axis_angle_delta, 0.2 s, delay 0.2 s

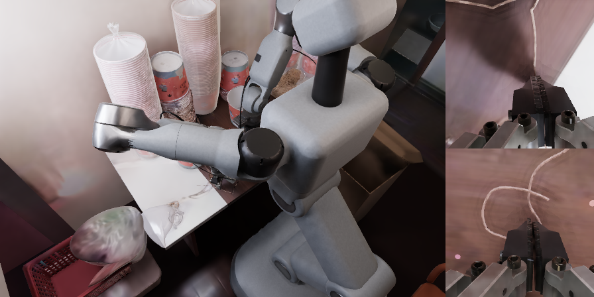R 288 -46 11, -1 0 -100, 100 7 -1, 5. L 221 171 11, 0 0 -100, -52 85 0, 0. Camera -283 525 1088, 48 -36 -80, -61 -79 -1

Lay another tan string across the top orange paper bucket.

right position: 0.0 0.0 0.5; rotation: 0.49 0.87 0.10 0.1; gripper: 0.0
left position: -0.1 0.2 0.4; rotation: 0.62 0.79 0.03 0.4; gripper: 0.0
